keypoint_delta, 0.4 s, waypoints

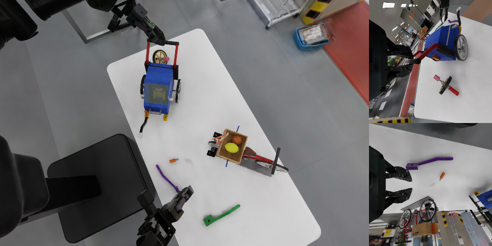R 14 834 -81, 48 70 52, 63 -69 36, 24. L -93 684 533, 69 59 -41, 12 47 87, 16. Camera 899, 0 97 24, 100 0 0

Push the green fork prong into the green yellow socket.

R524514454513476527532474489 L500500500498492486502507514
